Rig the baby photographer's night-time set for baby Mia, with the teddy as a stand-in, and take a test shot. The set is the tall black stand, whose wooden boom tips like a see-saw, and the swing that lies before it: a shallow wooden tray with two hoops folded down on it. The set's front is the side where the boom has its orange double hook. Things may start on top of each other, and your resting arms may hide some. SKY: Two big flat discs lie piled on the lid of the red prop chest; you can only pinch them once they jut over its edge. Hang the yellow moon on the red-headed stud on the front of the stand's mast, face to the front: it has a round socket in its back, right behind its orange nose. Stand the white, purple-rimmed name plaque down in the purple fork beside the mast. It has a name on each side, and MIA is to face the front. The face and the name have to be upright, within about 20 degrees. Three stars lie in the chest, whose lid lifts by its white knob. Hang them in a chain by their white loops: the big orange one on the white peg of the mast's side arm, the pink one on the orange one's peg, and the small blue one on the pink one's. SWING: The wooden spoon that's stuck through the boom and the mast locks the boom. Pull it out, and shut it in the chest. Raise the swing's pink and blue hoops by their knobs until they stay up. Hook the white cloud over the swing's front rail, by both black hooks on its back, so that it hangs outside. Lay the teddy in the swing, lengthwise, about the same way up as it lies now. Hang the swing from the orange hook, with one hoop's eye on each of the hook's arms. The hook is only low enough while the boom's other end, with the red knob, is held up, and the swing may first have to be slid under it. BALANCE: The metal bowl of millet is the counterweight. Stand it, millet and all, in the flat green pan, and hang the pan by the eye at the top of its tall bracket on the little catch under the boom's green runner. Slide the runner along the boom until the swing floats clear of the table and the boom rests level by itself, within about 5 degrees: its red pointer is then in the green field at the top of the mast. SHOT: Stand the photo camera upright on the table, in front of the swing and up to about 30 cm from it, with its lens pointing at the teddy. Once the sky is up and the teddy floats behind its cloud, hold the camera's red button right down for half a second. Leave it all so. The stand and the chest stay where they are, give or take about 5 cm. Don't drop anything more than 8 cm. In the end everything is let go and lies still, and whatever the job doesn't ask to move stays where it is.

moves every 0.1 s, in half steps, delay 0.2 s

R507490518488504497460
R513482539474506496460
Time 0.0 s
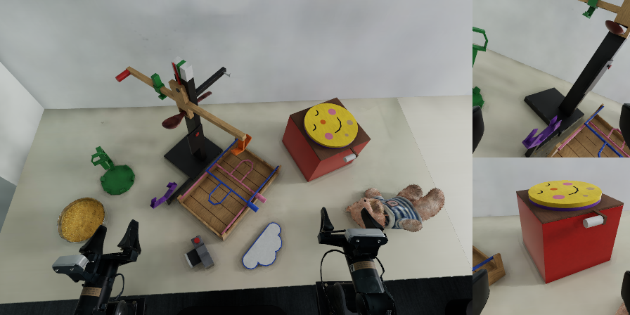C561 R572675303493523597600505506100 L431670293505509599590455499099

R518470561468508496460
R525464574468510494460
R520474555478506495460
R520480557478504495467
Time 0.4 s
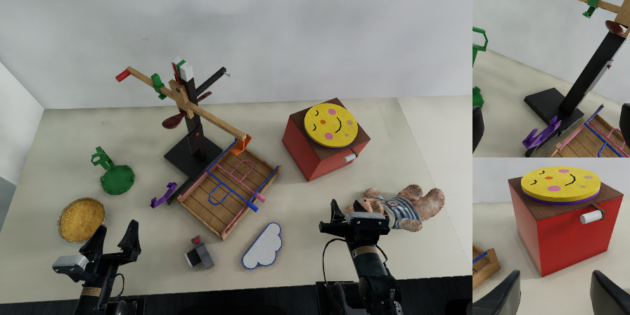C561 R573672310497538593600505502043 L431670293505509599590455499099

R522484566474504496483
R523484570474504496500
R525482574476502496500
R527484576478500497500
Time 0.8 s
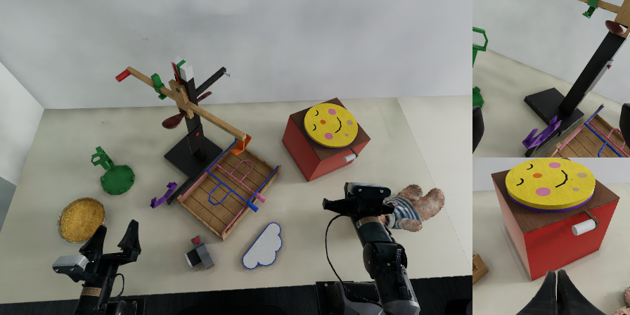C561 R576668320500550586600502498000 L431670293505509599590455499099

R525486574478498497500
R525488576480496499500
R527492578480496501500
R527490574482496501500
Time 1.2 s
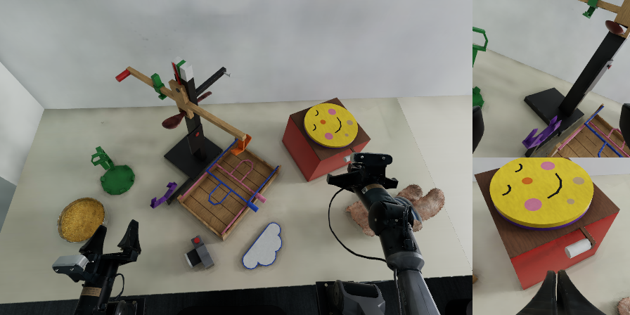C561 R580665333501562579600501498000 L431670293505509599590455499099

R527492576484494501500
R529494576484492501500
R527496574486492501500
R527498574486490501500
